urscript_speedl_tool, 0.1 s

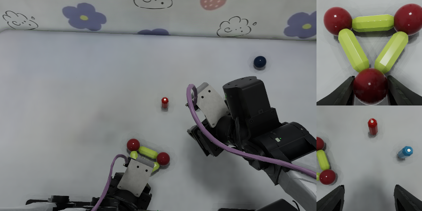R 88 601 163, -43 84 34, 74 11 66, 55. L -69 690 46, 15 83 54, 92 9 -38, 34. Camera 721, -2 94 33, 100 2 0

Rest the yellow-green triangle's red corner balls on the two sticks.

speedl(in_tool([-0.038, 0.069, -0.048, 0.05, 0.64, -0.11]), a=5) # right
rq_move(97) # right
speedl(in_tool([0.000, 0.000, 0.000, 0.00, 0.00, 0.00]), a=5) # left
rq_move(255) # left
